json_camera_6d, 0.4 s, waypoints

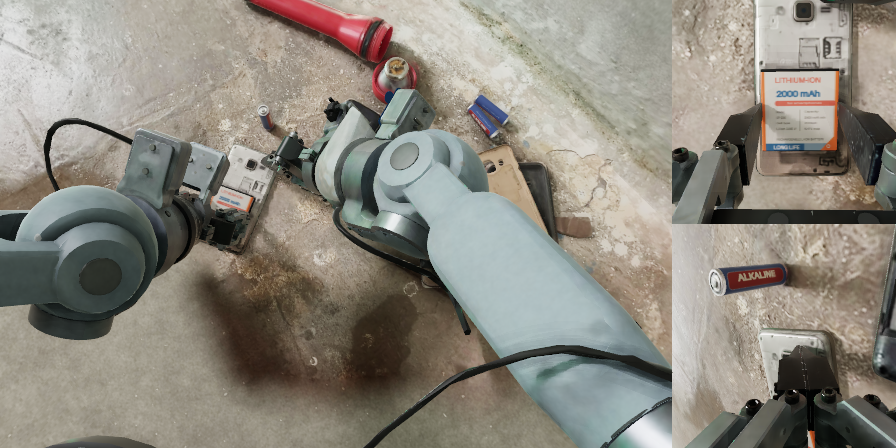R -89 -80 725, -58 -16 80, 66 49 58, 0. L -136 -19 702, 15 -13 98, 94 33 -9, 48. Camera 706, -1 -21 -98
{"right": {"position": [-0.089, -0.080, 0.725], "rotation": [0.478, -0.859, 0.182, 0.656, 0.487, 0.576], "gripper": 0.000}, "left": {"position": [-0.136, -0.019, 0.702], "rotation": [0.314, -0.933, -0.174, 0.938, 0.333, -0.094], "gripper": 0.048}}

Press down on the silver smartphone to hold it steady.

{"right": {"position": [-0.086, -0.078, 0.729], "rotation": [0.476, -0.861, 0.180, 0.664, 0.486, 0.569], "gripper": 0.000}, "left": {"position": [-0.137, -0.015, 0.707], "rotation": [0.315, -0.933, -0.173, 0.938, 0.333, -0.093], "gripper": 0.037}}
